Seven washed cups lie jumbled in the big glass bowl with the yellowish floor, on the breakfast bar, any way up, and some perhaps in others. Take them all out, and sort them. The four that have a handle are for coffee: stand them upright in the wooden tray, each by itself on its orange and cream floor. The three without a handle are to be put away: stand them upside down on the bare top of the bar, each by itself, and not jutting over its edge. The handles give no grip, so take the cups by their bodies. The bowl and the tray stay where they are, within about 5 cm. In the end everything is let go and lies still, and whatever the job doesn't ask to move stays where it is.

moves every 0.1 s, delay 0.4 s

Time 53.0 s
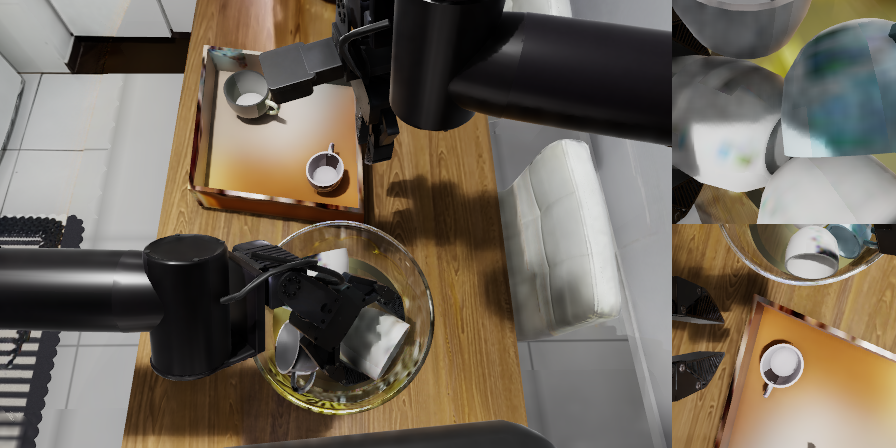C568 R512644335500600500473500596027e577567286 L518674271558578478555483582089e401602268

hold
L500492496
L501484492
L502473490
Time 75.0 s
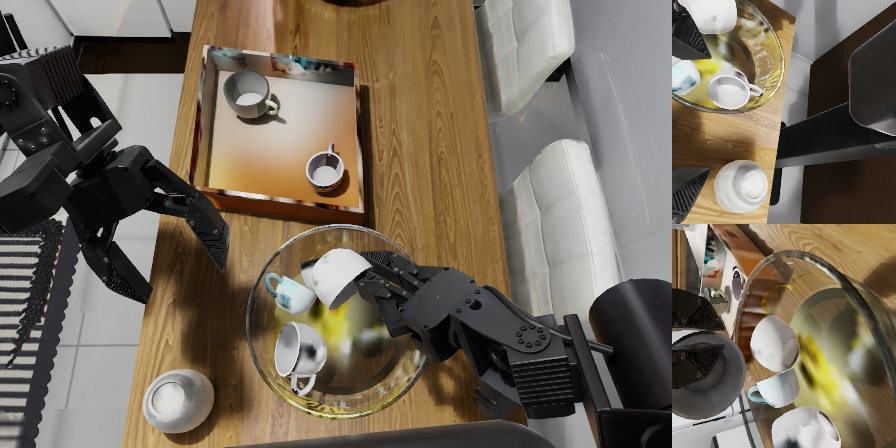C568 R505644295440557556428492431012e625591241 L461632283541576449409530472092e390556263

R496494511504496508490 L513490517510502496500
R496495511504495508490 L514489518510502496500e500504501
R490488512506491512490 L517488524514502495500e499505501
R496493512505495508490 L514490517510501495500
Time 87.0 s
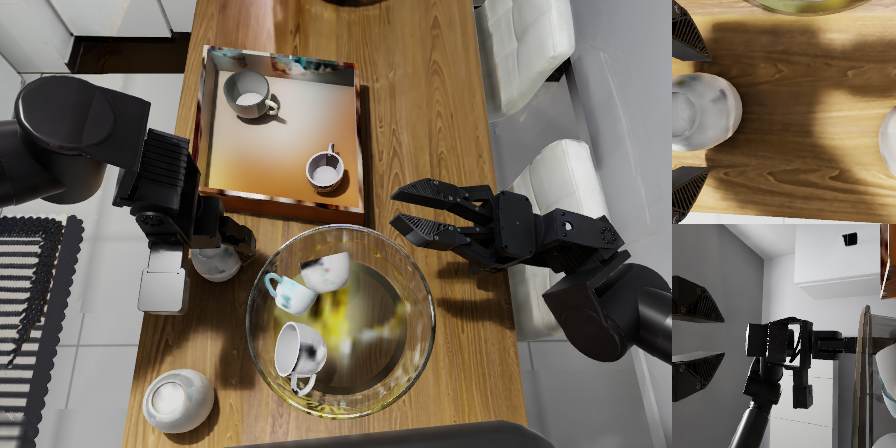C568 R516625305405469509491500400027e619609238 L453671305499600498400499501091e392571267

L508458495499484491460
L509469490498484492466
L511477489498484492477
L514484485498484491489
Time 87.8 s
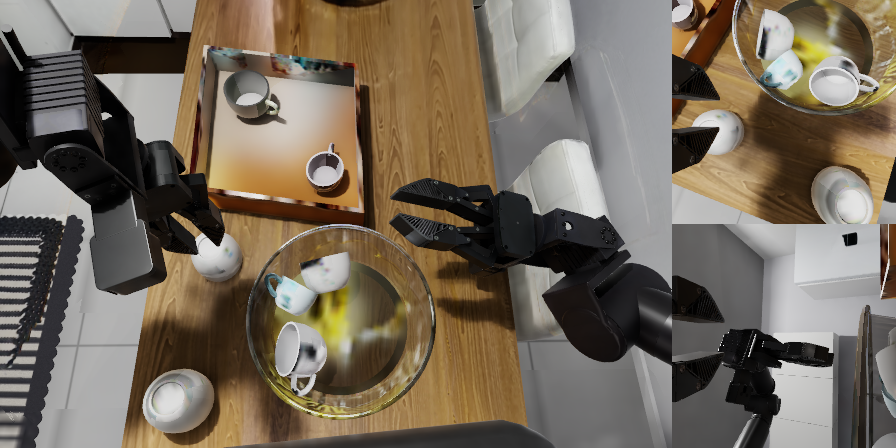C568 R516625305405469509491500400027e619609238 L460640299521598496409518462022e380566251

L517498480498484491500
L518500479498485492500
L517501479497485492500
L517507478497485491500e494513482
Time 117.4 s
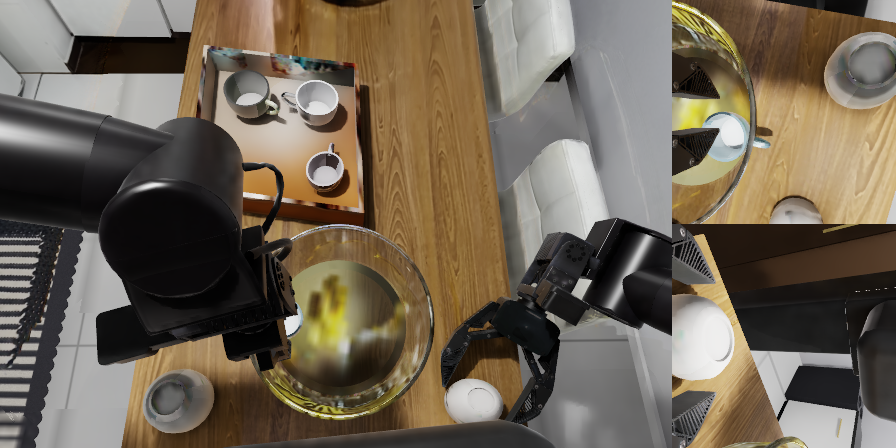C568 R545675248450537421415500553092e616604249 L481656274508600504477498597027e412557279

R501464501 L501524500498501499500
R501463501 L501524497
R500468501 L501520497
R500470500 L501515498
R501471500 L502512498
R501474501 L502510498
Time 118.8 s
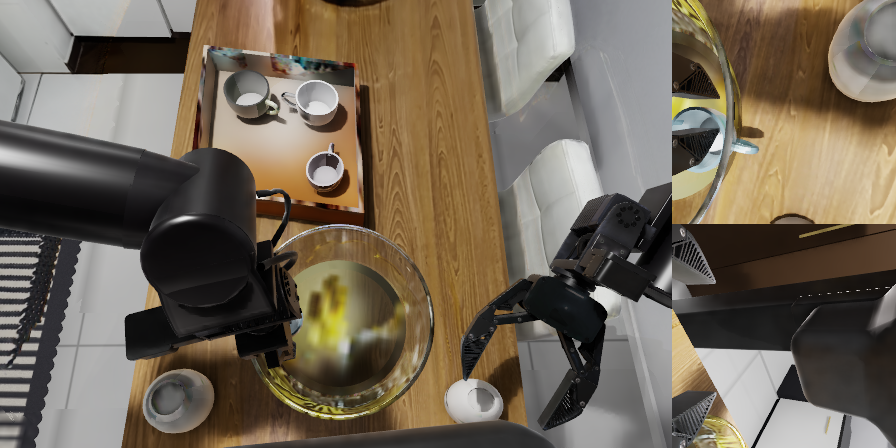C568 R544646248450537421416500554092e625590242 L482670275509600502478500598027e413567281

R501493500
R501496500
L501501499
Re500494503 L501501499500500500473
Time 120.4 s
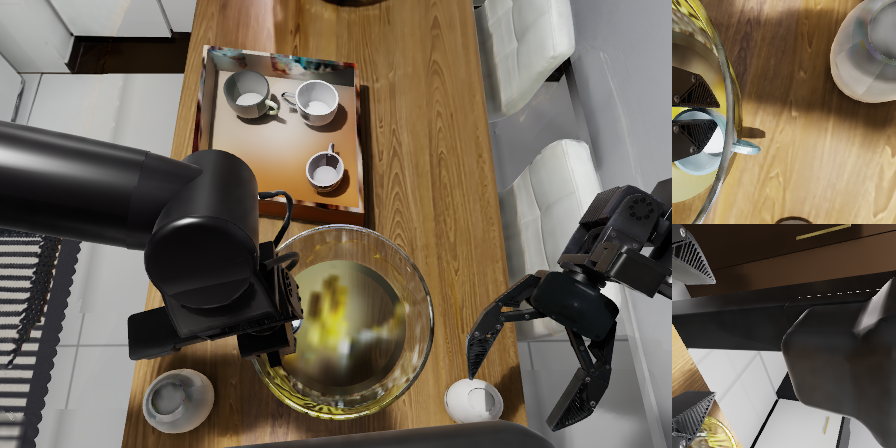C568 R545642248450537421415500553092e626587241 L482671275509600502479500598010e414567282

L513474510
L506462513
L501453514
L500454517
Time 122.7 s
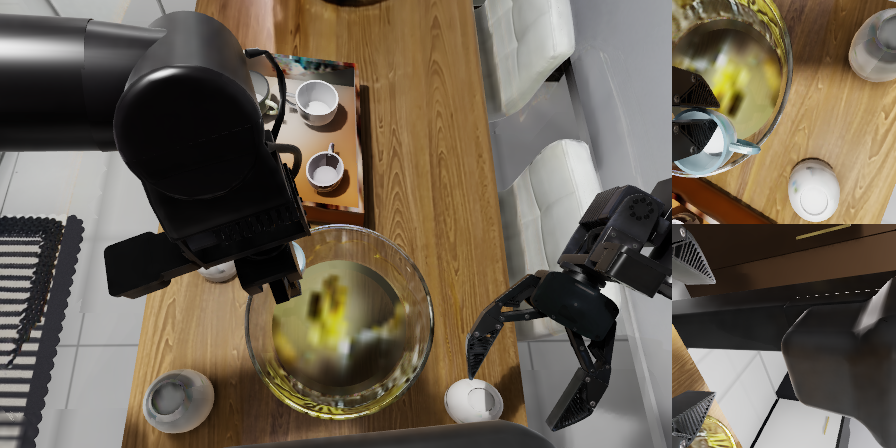C568 R545642248450537421415500553092e626587241 L484647291508600504468499595010e415552279

L489505527499491500490e503498501
L487506533500489500490e505497502
L491503523501493501490
L492503523500492501490
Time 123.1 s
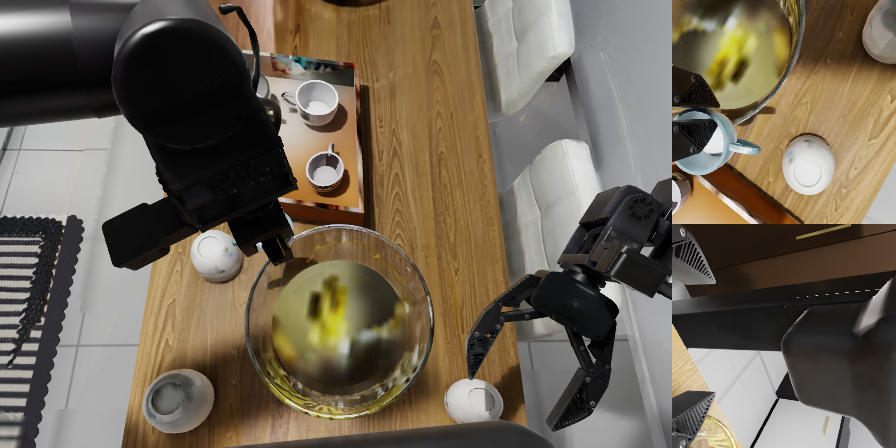C568 R545642248450537421415500553092e626587241 L480648302508600505456499590010e415553279

L490504529500490500490
L487506534501489500490
L492506520500493501490
L493506520499493501490
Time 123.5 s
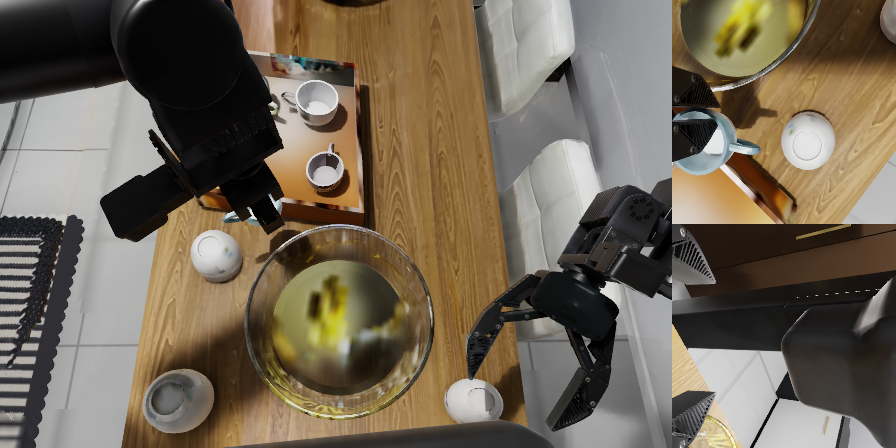C568 R545642248450537421415500553092e626587241 L477650314507600506444499583010e416553280

L490506527499491500490
L487507534501489501490
L492506521500493501490e513498504
L494512518500494500490e514502505
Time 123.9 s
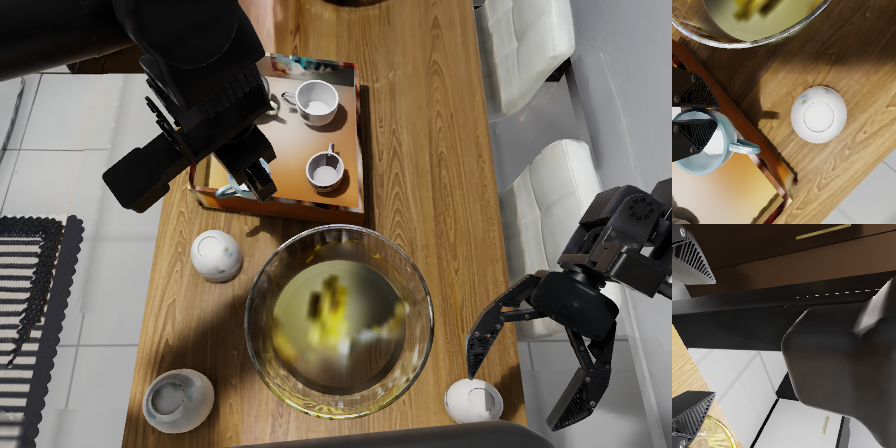C568 R545642248450537421415500553092e626587241 L473651325507600507434499575010e419555281

L490517525501492501490
L489521526500491501490
L495515514499495501490
L499517504
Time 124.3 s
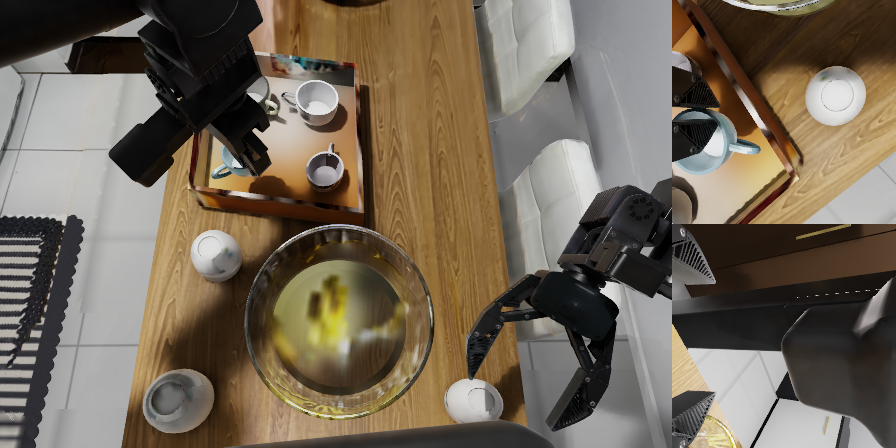C568 R545642248450537421415500553092e626587241 L470653336506599509426499567010e424557283

L500520500
L499522498
L500518499
L501514499
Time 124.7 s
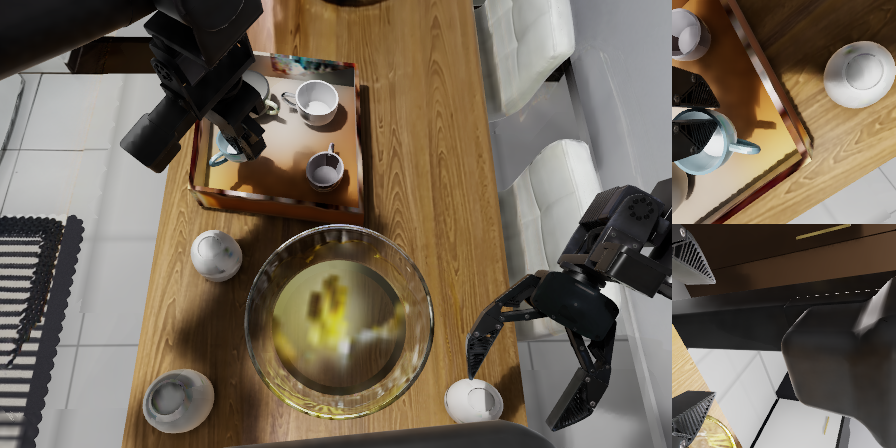C568 R545642248450537421415500553092e626587241 L467659343504599510420498560010e429561285

L501512499
L500510499
L500510499
L500510499
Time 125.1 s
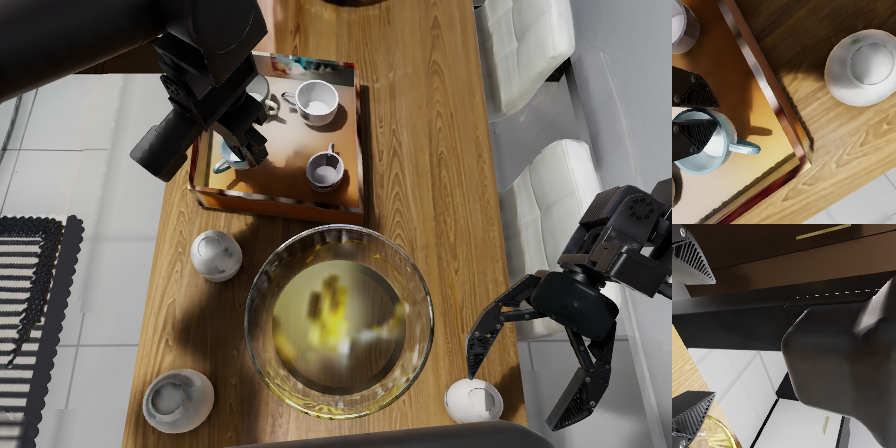C568 R545642248450537421415500553092e626587241 L467666343504599509420498560010e429564286

L500510498
L501507499
L500505499500500500516
L500503499500500500516e497505500
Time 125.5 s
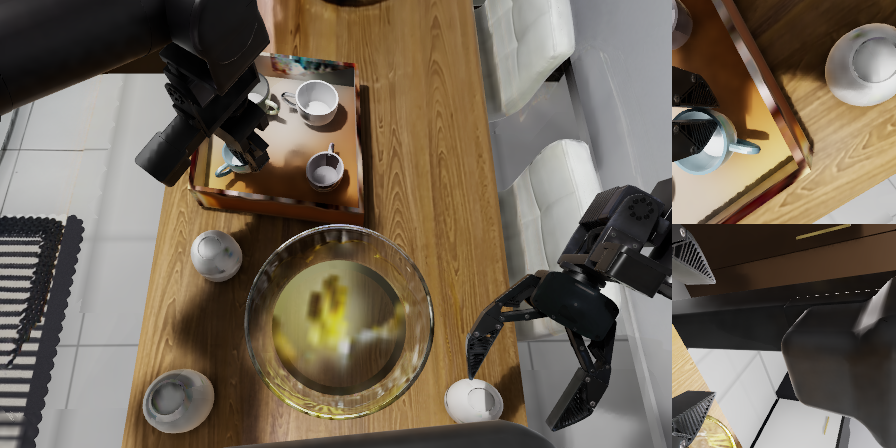C568 R545642248450537421415500553092e626587241 L467669344504599509420498560010e430566286

L500502499500500500514
L501502498500500500506
L500502499
hold
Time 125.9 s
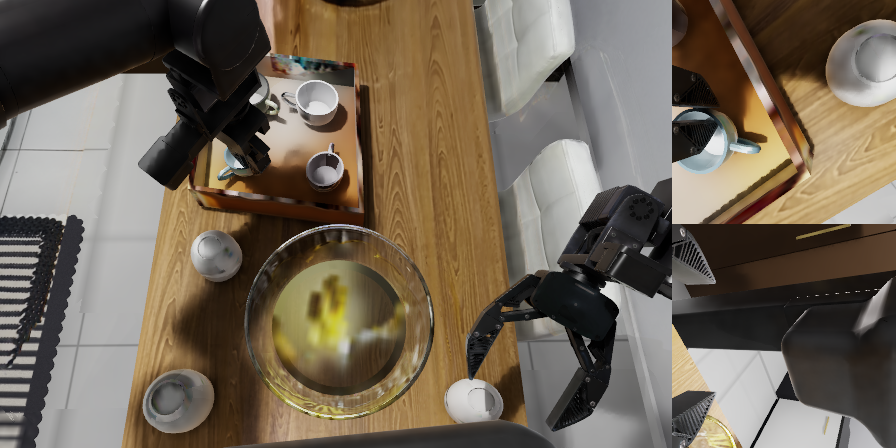C568 R545642248450537421415500553092e626587241 L467670344504599509420498560019e430567286

hold
hold
hold
hold
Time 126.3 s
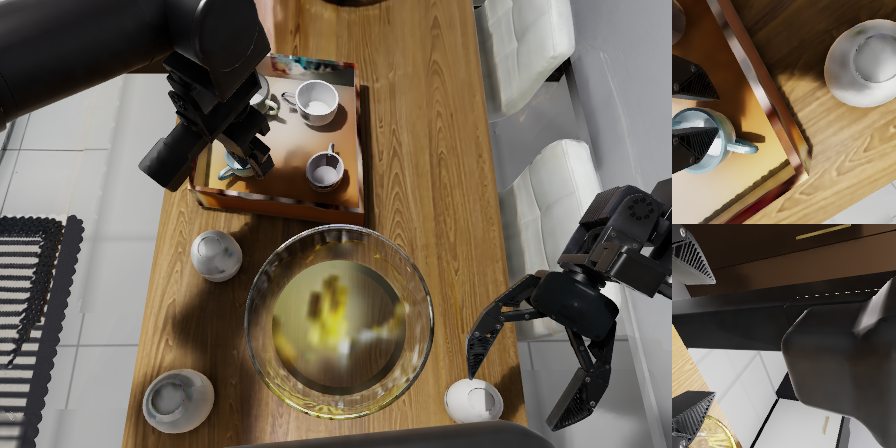C568 R545642248450537421415500553092e626587241 L467671343504599509420498560025e429567286

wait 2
L499485500
L500470500
L501456503
L501450503
L500453504
L500458505
L501476503
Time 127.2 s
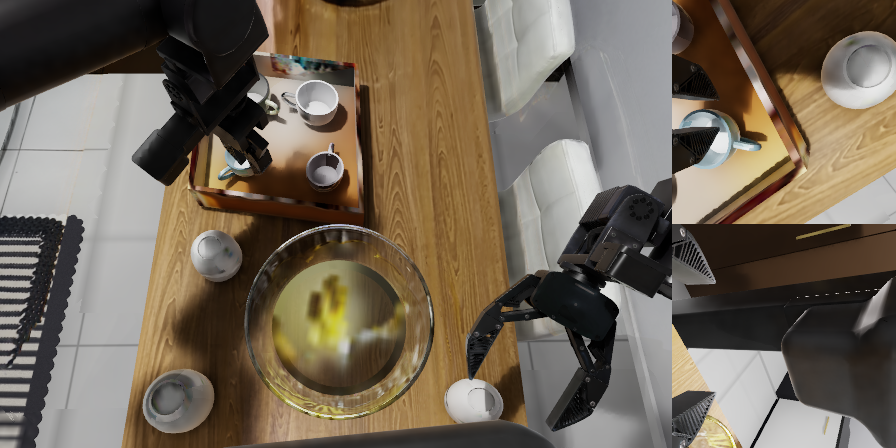C568 R545642248450537421415500553092e626587241 L467662342504600508420498560025e429563285

L502490502
L502498500
hold
hold
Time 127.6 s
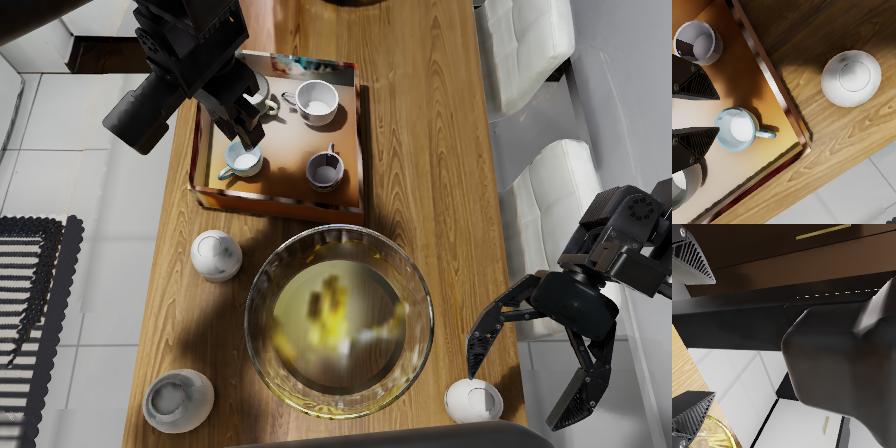C568 R545642248450537421415500553092e626587241 L466647343504599510420497560025e429555284

hold
hold
hold
hold
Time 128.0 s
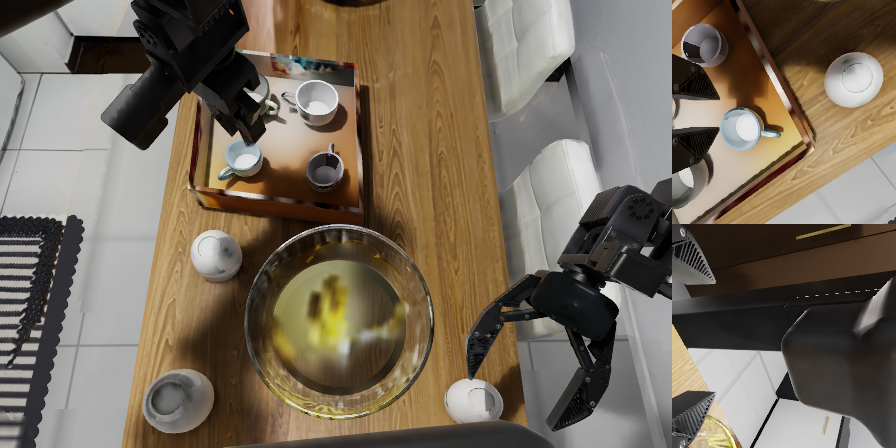C568 R545642248450537421415500553092e626587241 L467646343504599509420498560025e429555284

hold
hold
hold
hold
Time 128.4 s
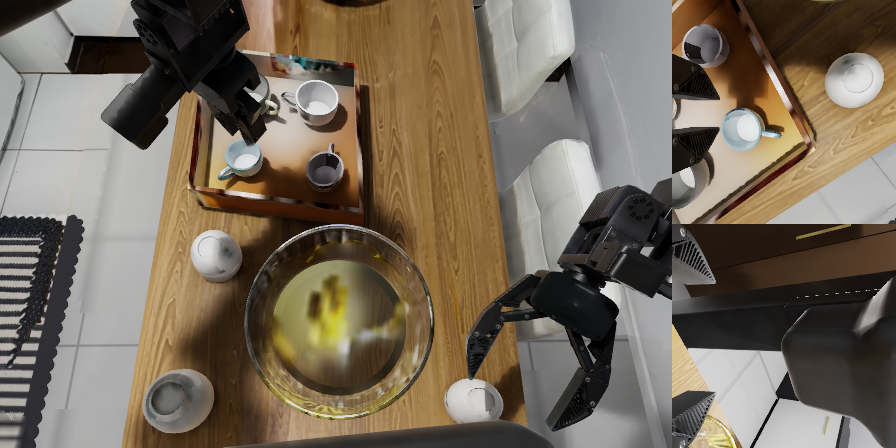C568 R545642248450537421415500553092e626587241 L467646343504599510420498560025e429554284

hold
hold
hold
hold
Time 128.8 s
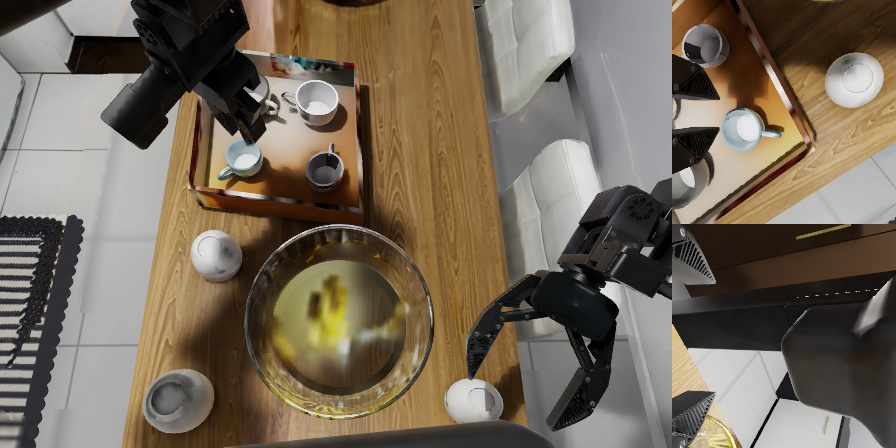C568 R545642248450537421415500553092e626587241 L467646343504599509420498560025e429554284

hold
hold
hold
hold
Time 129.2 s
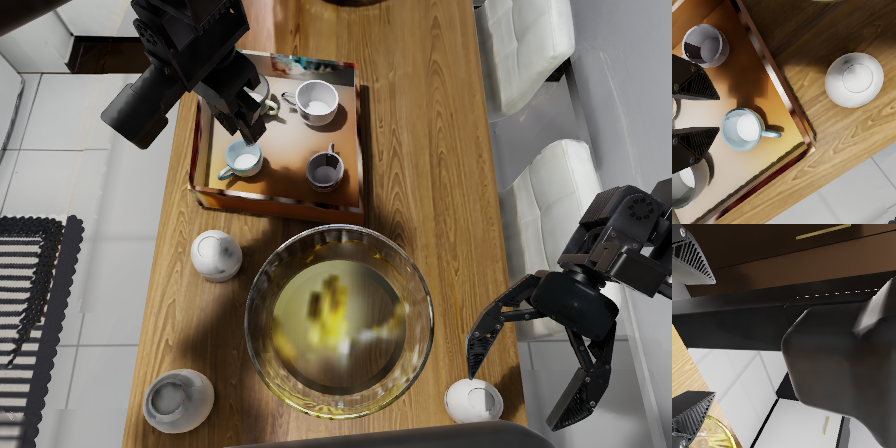C568 R545642248450537421415500553092e626587241 L467646343504599509420498560025e429554284

done
